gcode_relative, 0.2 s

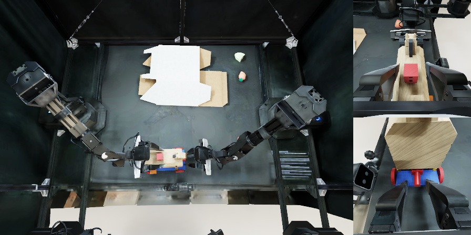R -201 -13 39, -5 87 -49, 100 5 0, 32. L -206 85 159, 3 -87 -50, -100 -4 1, 47. Camera -315 26 1022, 30 0 -95, 0 -100 0

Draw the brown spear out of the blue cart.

T1 G91 G1 X-1.2 Y-0.1 Z0.9 A0.1 B-0.1 C0.2 S31.0
T2 G91 G1 X2.2 Y6.4 Z-3.9 A-0.1 B0.0 C0.6 S47.4
